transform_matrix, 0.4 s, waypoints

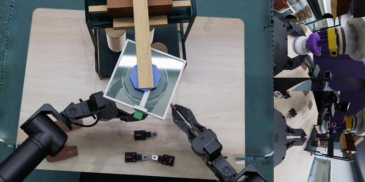R 338 -68 85, 74 61 -29, 64 -77 1, 8. L 373 29 155, 39 -88 -29, -92 -37 -10, 84. Camera 167 53 1206, 20 1 -98, 6 -100 0
right matrix: 0.219 0.635 0.741 0.338 0.193 -0.772 0.605 -0.068 0.956 0.011 -0.292 0.085; gripper: 0.008
left matrix: 0.020 -0.922 0.386 0.373 -0.306 -0.374 -0.876 0.029 0.952 -0.101 -0.290 0.155; gripper: 0.084

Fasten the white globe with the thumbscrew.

right matrix: 0.206 0.678 0.705 0.322 0.207 -0.735 0.646 -0.044 0.956 0.013 -0.292 0.089; gripper: 0.000
left matrix: 0.022 -0.922 0.387 0.373 -0.306 -0.375 -0.875 0.029 0.952 -0.099 -0.291 0.155; gripper: 0.070
